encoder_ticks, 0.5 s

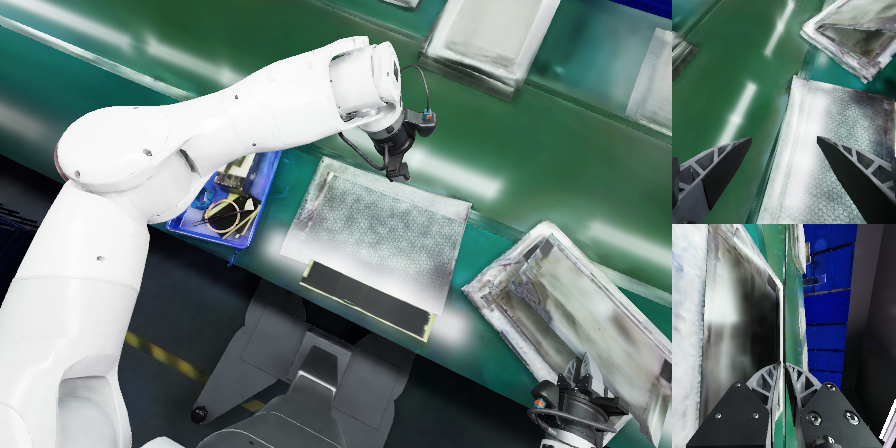R joints 28 39 -71 -113 -26 14 -19, 331 -456 99, 93 -18 -33, 30 -15 94, 4. L joints 9 -64 -1 -64 -41 42 -47, 556 24 152, 16 -45 -88, -95 -32 -1, 79. Camera 221 33 723, 24 12 -96, 42 -91 0
2361,2497,1245,765,1754,2202,1831,4,2154,1315,2038,1325,1579,2529,1513,79

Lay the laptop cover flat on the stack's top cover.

2370,2496,1232,773,1753,2202,1826,0,2154,1315,2038,1325,1579,2529,1513,80
